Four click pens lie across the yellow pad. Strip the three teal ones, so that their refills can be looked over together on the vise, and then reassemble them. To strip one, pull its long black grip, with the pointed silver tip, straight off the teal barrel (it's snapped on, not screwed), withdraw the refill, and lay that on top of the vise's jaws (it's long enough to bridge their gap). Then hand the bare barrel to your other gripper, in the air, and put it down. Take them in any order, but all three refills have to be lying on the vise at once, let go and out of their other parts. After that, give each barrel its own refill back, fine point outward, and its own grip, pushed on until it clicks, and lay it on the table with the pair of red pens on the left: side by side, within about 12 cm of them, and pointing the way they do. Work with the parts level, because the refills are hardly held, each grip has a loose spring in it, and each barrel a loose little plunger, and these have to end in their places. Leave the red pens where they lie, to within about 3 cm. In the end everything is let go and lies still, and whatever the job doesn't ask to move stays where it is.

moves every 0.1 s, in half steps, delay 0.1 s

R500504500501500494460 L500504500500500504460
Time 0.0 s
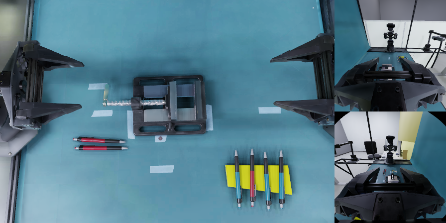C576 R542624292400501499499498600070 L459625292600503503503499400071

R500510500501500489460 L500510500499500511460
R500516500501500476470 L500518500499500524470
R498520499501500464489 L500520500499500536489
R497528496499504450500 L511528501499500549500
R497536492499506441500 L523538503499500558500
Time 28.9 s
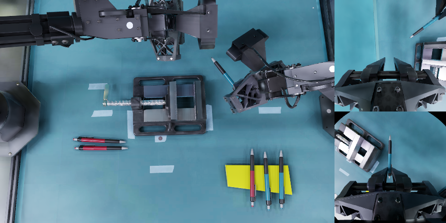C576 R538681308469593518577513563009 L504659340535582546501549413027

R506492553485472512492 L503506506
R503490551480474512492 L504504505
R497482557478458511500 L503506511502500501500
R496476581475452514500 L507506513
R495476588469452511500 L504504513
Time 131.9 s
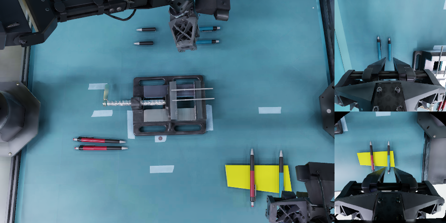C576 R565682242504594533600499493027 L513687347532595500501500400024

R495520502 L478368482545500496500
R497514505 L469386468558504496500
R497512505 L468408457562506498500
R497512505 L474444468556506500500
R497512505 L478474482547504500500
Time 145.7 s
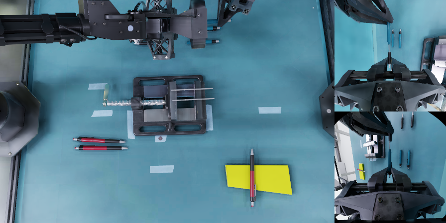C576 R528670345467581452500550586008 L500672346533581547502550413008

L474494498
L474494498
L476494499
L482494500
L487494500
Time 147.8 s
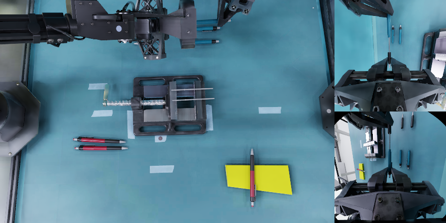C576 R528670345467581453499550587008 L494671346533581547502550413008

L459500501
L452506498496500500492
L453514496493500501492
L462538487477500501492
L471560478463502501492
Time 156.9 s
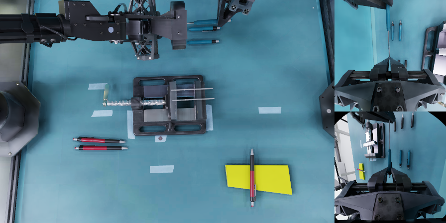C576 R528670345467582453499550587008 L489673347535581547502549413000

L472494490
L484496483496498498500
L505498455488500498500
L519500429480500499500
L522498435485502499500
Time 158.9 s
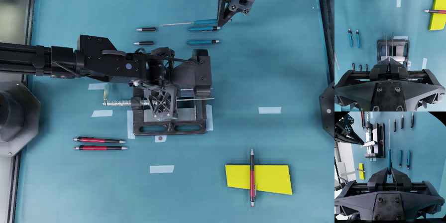C576 R528670345467581453499550587008 L502676302534594507503506400000

L514510460491502500500
L514508464492502498500
L513504471494502499500
L513502475
L512504477
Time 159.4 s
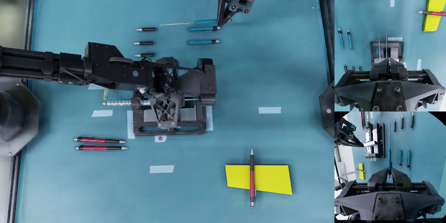C576 R528670345467581453499550587008 L504678297533594503503502400000

L508508475496502498500
L509508478
L507506481
L506502485
L503500486
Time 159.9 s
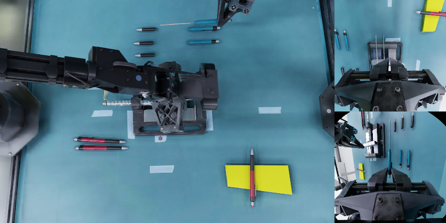C576 R528670345467581453499550587008 L504680295533594502502501400000

L503498486
L505500487
L503498490
L501500494
hold
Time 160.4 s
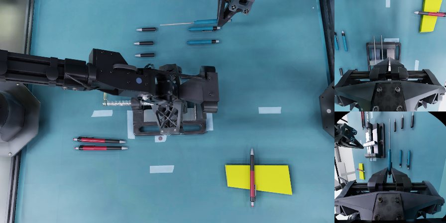C576 R528670345467581453499550587008 L505680294534594501502501400000

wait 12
L500490500498500499524
L500482500497500501524
L496462516504500500516
L494440533510502498500
L493432557518500496500
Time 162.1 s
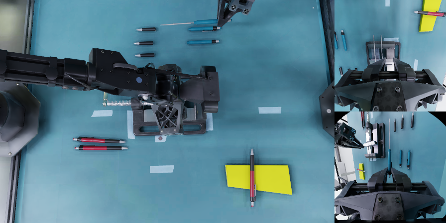C576 R528670345467581453499550587008 L504677294532595502501501400023

L487436577522498496500
L487444581522498496500
L484456587524498497500
L484462588525498495500
L481470589527498496500
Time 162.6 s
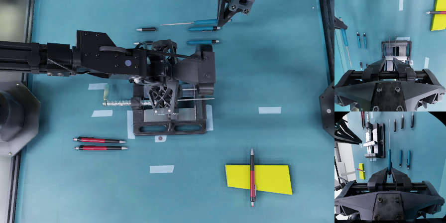C576 R528670345467581453499550587008 L502669307534593515501516401023

L475476591528498499500
L475480593528498499500
L473482592525498499500
L475482588523498499500
L476484577522498500500
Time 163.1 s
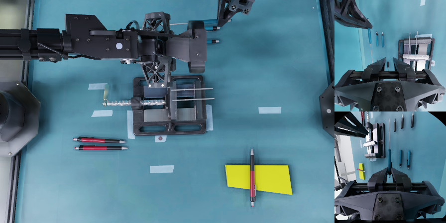C576 R528670345467581452499550586008 L498666325535588533502534406023

L480486564519498498500
L482488552516498499500
L484490539512498499500
L487492534509498500500
L489498530507498499500
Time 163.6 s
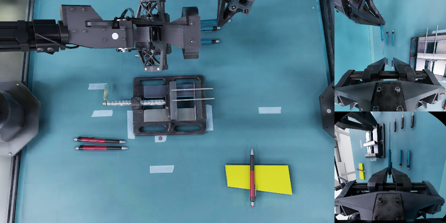C576 R528670345467581452499550586008 L496664336535583543501546411023

L489498530505496498500
L489500530505496498500
L488502528504498500500
L488504523
L492506520504498502500
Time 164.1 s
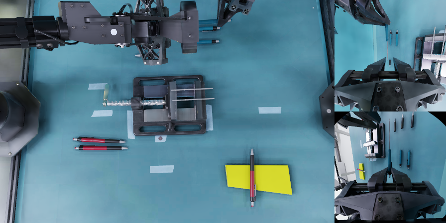C576 R528670345467581452499550586008 L496664340536581546503548412023

L493512519
L493512514
L492510512
L490510511
L489508512
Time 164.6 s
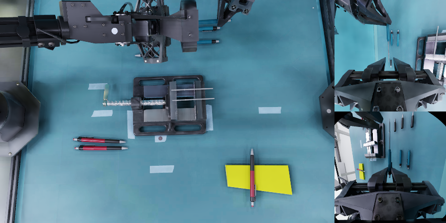C576 R528670345467581453499550587008 L496664341536581547502549413023

L492508512
L490508511
L492506507
L495504504
L497504501
hold
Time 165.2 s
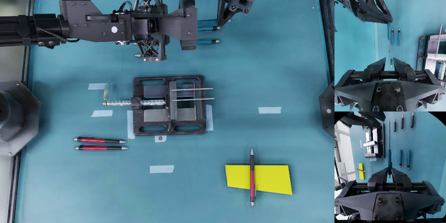C576 R528670345467581453499550587008 L495665342535581547503549413023

hold
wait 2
L504508505
L506514510
L512524515501500498500
L517532520
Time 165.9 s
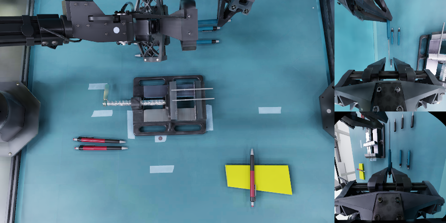C576 R528670345467581453499550587008 L496668344534581547503549413023

L517526520
L516520517
L517504511
L512494506
L511490506
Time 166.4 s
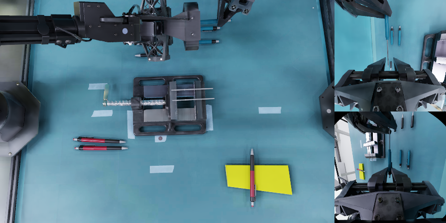C576 R528670345467581453499550587008 L497674346534582547502549413023

L510488503
L510486503
L511488501
L508490502
L504494502
L504494500499498497477
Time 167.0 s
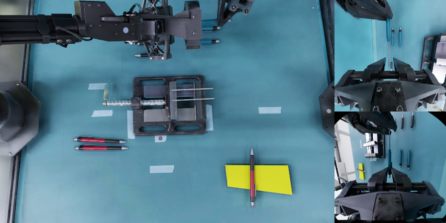C576 R528670345467581453499550587008 L498673347535581547503550413023

L502496501499498497477
L500498500498500499489
hold
hold
hold
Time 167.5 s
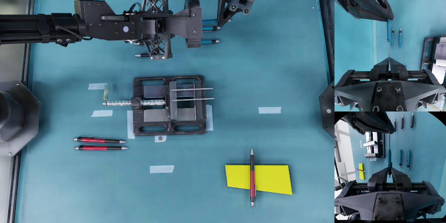C576 R528670345467581453499550587008 L498673347535581547504549413000

L496498500
L491498500
L480498499
L467498499
L458500499
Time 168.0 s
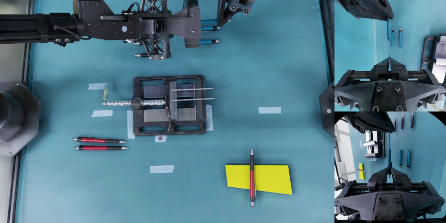C576 R528670345467581453499550587008 L497673347535581547503549413000

L457498500
L459500497
L462502496
L474504489
L485504481496498500500
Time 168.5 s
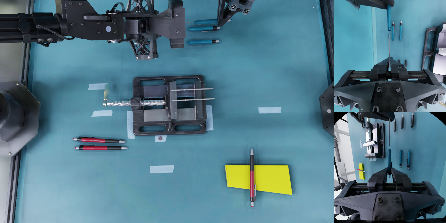C576 R528670345467581453499550587008 L489672347536581547503549413000

L501504455488500501500
L513506428481500502500
L515506431486504502500
L522500428484504501500
L526498423480504499500
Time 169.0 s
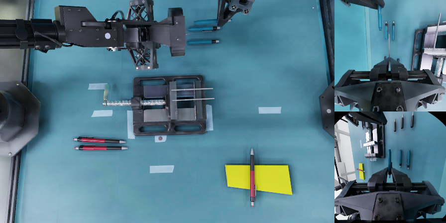C576 R528670345467581453499550587008 L491674337534585539504540408000

L529500414478502500500
L523502429484504501500
L524504427483504502500
L524508423480504503500
L526510414478504502500
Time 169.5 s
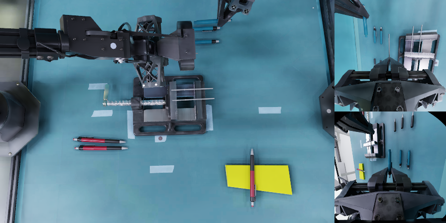C576 R528670345467581453499550587008 L496673323535590526505526404000

L522508428483504502500
L523512426483504502500
L524516423480504503500
L523516420480504503500
L522514428483504502500
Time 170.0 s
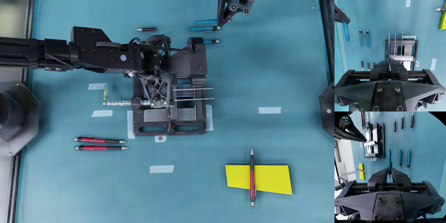C576 R528670345467581453499550587008 L501674308535593513504512401000

L518516439486504502500
L512518450487504503500
L511518456490504502500
L510518460492504503500
L509514464493504501500
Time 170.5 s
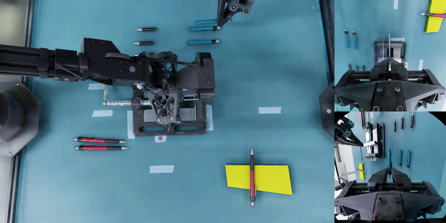C576 R528670345467581453499550587008 L503677299534594505504504400000

L508514468495504502500
L507510474
L506512476
L506516476497504501500
L507518477
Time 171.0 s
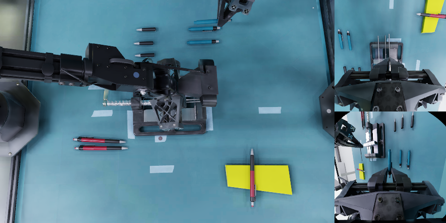C576 R528670345467581453499550587008 L504678296534594502503501400000

L505514482
L503508486
L502508488
L502506488
L500506487
L500506487
L499506488
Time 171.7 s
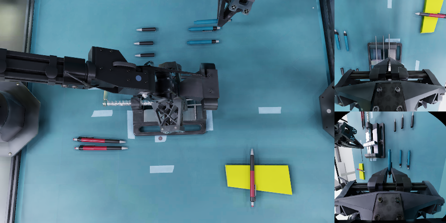C576 R528670345467581453499550587008 L505680294534594501502501400000

L501502494
hold
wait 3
L500508500
L502514501498502499500
L502526501
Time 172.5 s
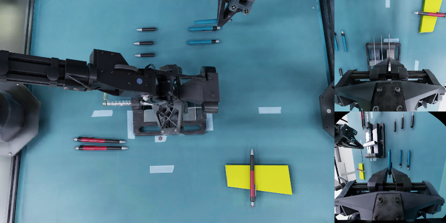C576 R528670345467581453499550587008 L505680293534594501502500400000

L497534501
L493536501
L490532502
L489524503
L487516503
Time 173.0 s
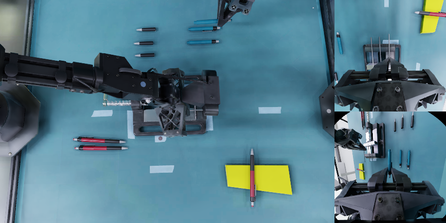C576 R528670345467581453499550587008 L507685293536593500501499400000

L488512505
L489510503
L487510504
L490508506
L491508504
L495504502
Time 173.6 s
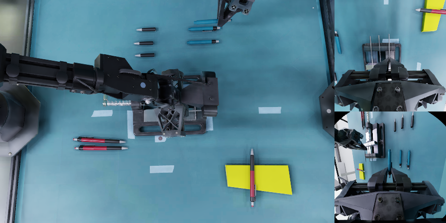C576 R528670345467581453499550587008 L506686293535594500501500400000

L498502504
hold
L501500503500500500518
L499500502499500502518
L498500504499500502513
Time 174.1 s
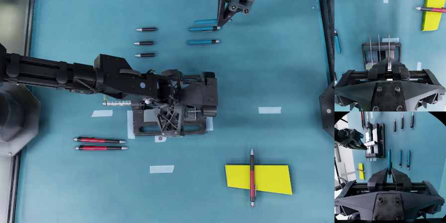C576 R528670345467581453499550587008 L505687293535594500500499400016

hold
hold
L503498499
hold
L503484499
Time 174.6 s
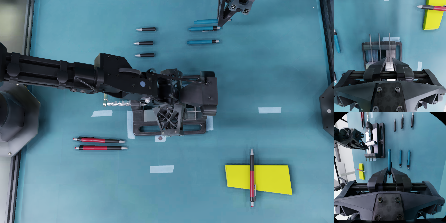C576 R528670345467581453499550587008 L505687293534594499500499400018

L503470499
L506440510504498497500
L510414521507498495500
L519398555518498491509
L521400581524498492509
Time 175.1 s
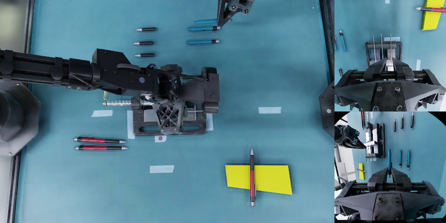C576 R528670345467581453499550587008 L505679296532595503500504400022

L520422592529496492505
L519442593529494492500
L519454589528496494500
L518458586528498494500
L518466586528498494500
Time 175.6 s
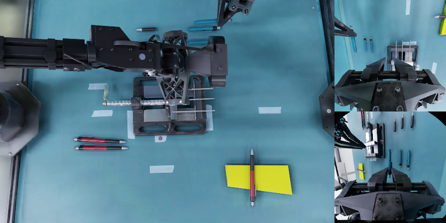C576 R528670345467581453499550587008 L508668316534591523501524403026

L518474588527496496500
L518474583525496495500
L518476574522496496500
L517480563520498497500
L516480551516498495500
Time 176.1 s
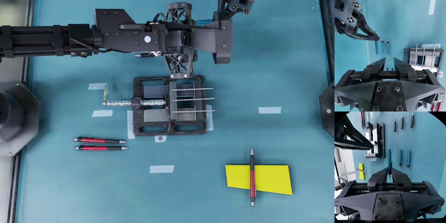C576 R528670345467581453499550587008 L511665332534585539502541409026

L512486533511498497500
L513488527509498496500
L512492524506498497500
L511492526507498495500
L512490524507498495500
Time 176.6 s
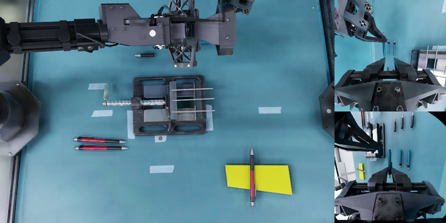C576 R528670345467581453499550587008 L512665338534583544502547412026

L510490523506498497500
L510490519505498496500
L510492516505498496500
L511496514
L511494510
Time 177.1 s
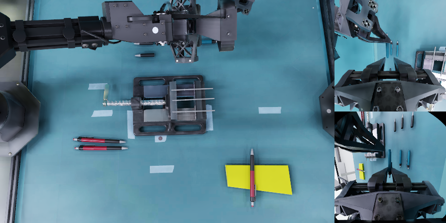C576 R528670345467581453499550587008 L513666342534582547502549413026

L509490505
L507488504
L507488504
L505488503
L505490503
L505488503
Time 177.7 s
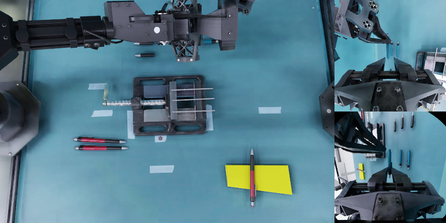C576 R528670345467581453499550587008 L514665342534581547503549413026

L504492502
L502496501
hold
hold
hold
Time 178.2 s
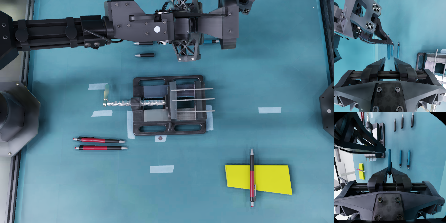C576 R528670345467581453499550587008 L514665342535581548504550413026

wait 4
L504504505
L508510511
L511522517
L511536522
L512534520
L510530516
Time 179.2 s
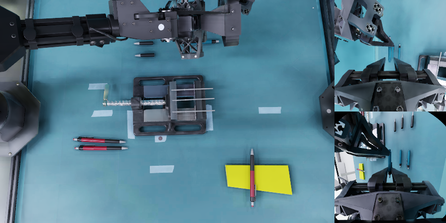C576 R528670345467581453499550587008 L516668346535580548505549413026

L506520510
L504514502
L500510500
L499508502
L500508500
L500506500
L498504499
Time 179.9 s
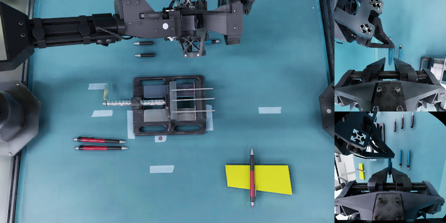C576 R528670345467581453499550587008 L517670347535580548505549413026

hold
L498504499499502502474
L498504499499502502474
L497502501500500500487
L499500502500500500492
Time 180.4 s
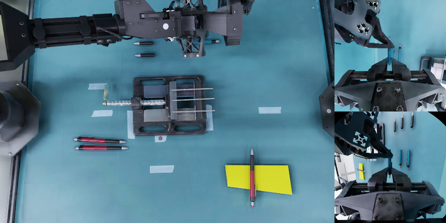C576 R528670346467582453499550587008 L517670347535581548504549413009

L497502501500500500492
L497502501500500500492
R501500498500500500519
R500498500500500500519
R500498500500500500515
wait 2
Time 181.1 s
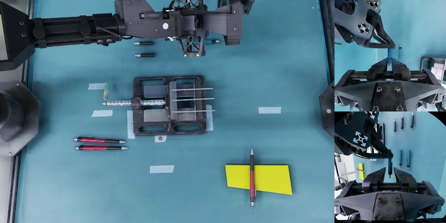C576 R528670345467581453499550587026 L517670347536580548504550413009

hold
hold
R503492504
R505486507
R521474516
R535466523
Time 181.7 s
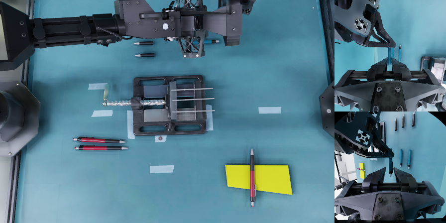C576 R529669345468581451499552586026 L517671347535580548504550413009

R560462529 L499506497494500499492
R576466523 L497518494488500501492
R586482513 L494542486472500501492
R586492504 L489562478461500502492
R567496501 L486580475453500503492
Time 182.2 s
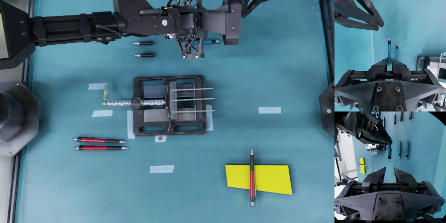C576 R544664349467581452499550586026 L517676344536586536503537407009

R550498499 L486586470450500501492
R529500497 L490584468450500501492
R514500498 L489582469452500502492
R507498499 L492566476463500501492
R505500498 L495552484477498501492
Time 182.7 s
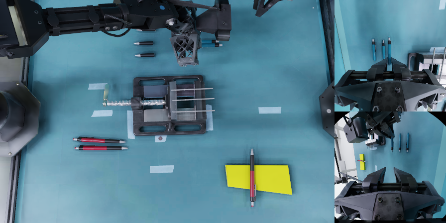C576 R549664349467581453499550587026 L514690339535593507500508400009

R505500498 L498536490487498503492
R505500498 L497530492493500501492
R504500500 L500520496
L499518497
L498512499
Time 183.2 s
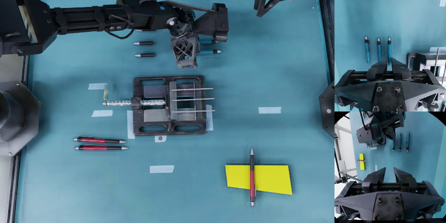C576 R550664349467581453499550587026 L514696337535594501501500400009

L496512498
L498508499
L498508499
L498506499499500502514
L499506502499500502512
L498504499499500502509
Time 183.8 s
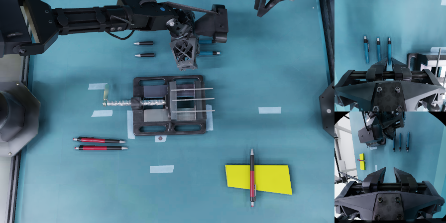C576 R550664349467581453499550587026 L514697337534594500501500400019

hold
hold
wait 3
L502486501
L502474501
L502448501
